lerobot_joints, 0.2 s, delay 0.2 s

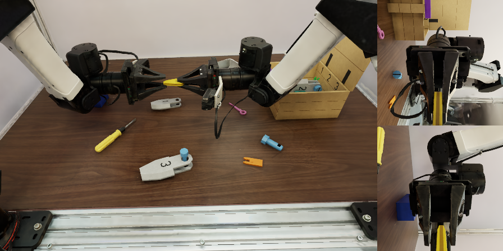R joints 39 128 64 65 -53 -89, 317 31 135, -4 100 0, 0 0 100, 8. L joints -24 119 47 72 65 -90, 325 87 134, 1 -100 0, 0 0 100, 21. Camera -215 10 454, 75 1 -66, -1 -100 -3
{"right_j1.pos": 39.3, "right_j2.pos": 127.6, "right_j3.pos": 63.5, "right_j4.pos": 65.2, "right_j5.pos": -52.8, "right_j6.pos": -88.8, "right_grip.pos": 9, "left_j1.pos": -24.2, "left_j2.pos": 119.1, "left_j3.pos": 46.6, "left_j4.pos": 72.4, "left_j5.pos": 65.3, "left_j6.pos": -89.6, "left_grip.pos": 24}

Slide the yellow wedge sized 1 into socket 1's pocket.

{"right_j1.pos": 39.3, "right_j2.pos": 127.6, "right_j3.pos": 63.5, "right_j4.pos": 65.2, "right_j5.pos": -52.8, "right_j6.pos": -88.8, "right_grip.pos": 0, "left_j1.pos": -18.2, "left_j2.pos": 115.4, "left_j3.pos": 45.3, "left_j4.pos": 61.4, "left_j5.pos": 73.1, "left_j6.pos": -75.0, "left_grip.pos": 73}
